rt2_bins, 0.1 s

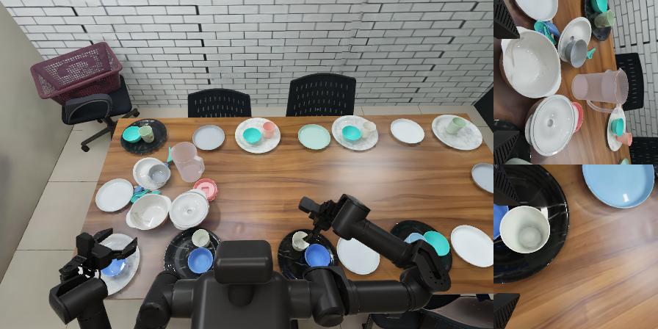R 301 -280 138, 2 28 -96, 92 -38 -9, 104. L 261 461 252, 76 -28 -58, -34 -94 0, 108. Camera -89 -24 1273, 55 0 -84, -1 -100 -1

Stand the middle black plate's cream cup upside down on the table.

0 129 128 126 128 129 128 109 128 128 128 128 128 128 0
